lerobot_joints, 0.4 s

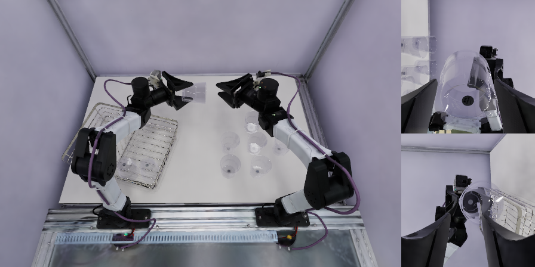R joints 18 83 60 13 -23 80, 399 -72 307, 75 65 -15, -5 -17 -98, 44. L joints -14 100 64 29 43 -87, 423 49 267, 53 -84 -9, 8 -6 100, 75. Camera -177 5 960, 51 0 -86, -1 -100 -1
{"right_j1.pos": 17.6, "right_j2.pos": 83.3, "right_j3.pos": 60.2, "right_j4.pos": 13.2, "right_j5.pos": -22.7, "right_j6.pos": 80.3, "right_grip.pos": 49, "left_j1.pos": -14.4, "left_j2.pos": 100.4, "left_j3.pos": 64.3, "left_j4.pos": 28.7, "left_j5.pos": 43.2, "left_j6.pos": -86.8, "left_grip.pos": 83}

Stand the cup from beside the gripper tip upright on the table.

{"right_j1.pos": 17.3, "right_j2.pos": 83.8, "right_j3.pos": 59.9, "right_j4.pos": 19.0, "right_j5.pos": -23.8, "right_j6.pos": 86.6, "right_grip.pos": 49, "left_j1.pos": -15.4, "left_j2.pos": 101.5, "left_j3.pos": 66.8, "left_j4.pos": 32.6, "left_j5.pos": 45.6, "left_j6.pos": -88.7, "left_grip.pos": 37}
